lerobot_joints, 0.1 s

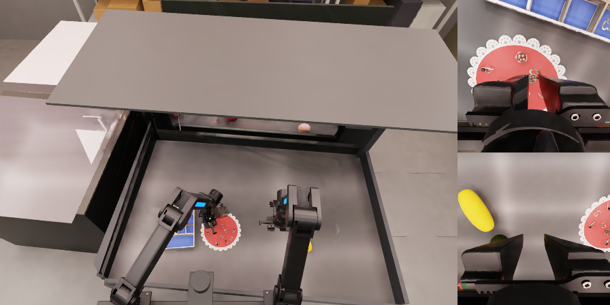R joints -8 125 54 -19 -1 -7, 298 -289 194, -2 0 -100, 1 100 0, 29. L joints -32 164 102 -26 0 39, 376 14 62, 0 -4 -100, 94 35 -1, 17. Camera -93 -47 1344, 57 -2 -82, -1 -100 2
{"right_j1.pos": -7.9, "right_j2.pos": 125.2, "right_j3.pos": 54.0, "right_j4.pos": -19.3, "right_j5.pos": -0.8, "right_j6.pos": -6.6, "right_grip.pos": 35, "left_j1.pos": -31.6, "left_j2.pos": 164.3, "left_j3.pos": 102.2, "left_j4.pos": -25.6, "left_j5.pos": 0.2, "left_j6.pos": 38.7, "left_grip.pos": 20}

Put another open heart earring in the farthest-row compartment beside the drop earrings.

{"right_j1.pos": -7.9, "right_j2.pos": 125.2, "right_j3.pos": 54.0, "right_j4.pos": -19.3, "right_j5.pos": -0.8, "right_j6.pos": -6.6, "right_grip.pos": 36, "left_j1.pos": -23.4, "left_j2.pos": 166.1, "left_j3.pos": 108.0, "left_j4.pos": -29.6, "left_j5.pos": 0.2, "left_j6.pos": 47.5, "left_grip.pos": 12}
